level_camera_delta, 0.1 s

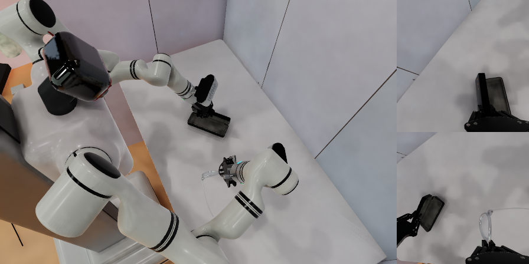R 80 769 312, -23 90 37, 14 41 -90, 6. L 48 830 587, 47 87 13, -38 34 -86, 15. Camera 919, 0 86 51, 100 0 0

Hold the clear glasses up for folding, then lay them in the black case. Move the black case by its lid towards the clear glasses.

R492488508510498504494 L517497469503486497485
